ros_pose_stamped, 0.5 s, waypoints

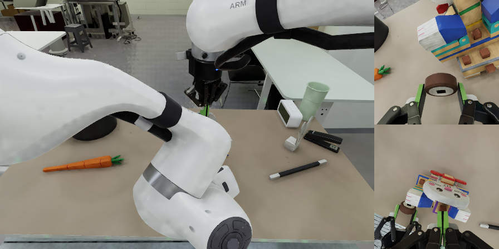R 440 -52 213, 0 0 -100, 48 -88 0, 0. L 318 14 69, 78 20 -60, -1 -95 -33, 51. Camera -64 7 562, 78 -1 -62, -1 -100 1
right_pose: {position: {x: 0.4402, y: -0.0519, z: 0.2129}, orientation: {x: -0.969, y: -0.248, z: 0.001, w: 0.002}}
right_gripper: {position: 0.0001}
left_pose: {position: {x: 0.3182, y: 0.0142, z: 0.0692}, orientation: {x: -0.891, y: 0.074, z: -0.423, w: 0.148}}
left_gripper: {position: 0.0513}

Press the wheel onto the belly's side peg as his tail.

right_gripper: {position: 0.0005}
left_pose: {position: {x: 0.3091, y: -0.0414, z: 0.0502}, orientation: {x: -0.878, y: -0.014, z: -0.472, w: 0.082}}
left_gripper: {position: 0.0113}
